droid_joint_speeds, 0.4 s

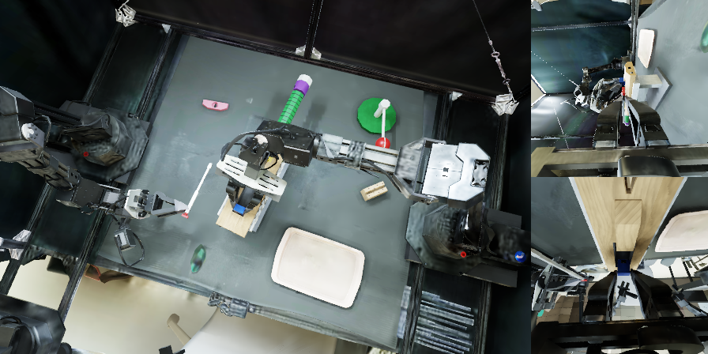R joints -4 29 -17 33 74 89, -88 51 152, -51 12 -85, -18 -98 -4, 23. L joints -66 15 68 108 87 -83, -125 177 142, 10 -100 -1, 1 1 -100, 4. Camera -204 -40 936, 24 7 -97, 26 -97 0

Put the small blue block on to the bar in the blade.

[0.00, 0.01, 0.00, 0.00, -0.01, -0.01, 1.00, 0.00, 0.00, 0.00, 0.00, 0.00, 0.00, 1.00]
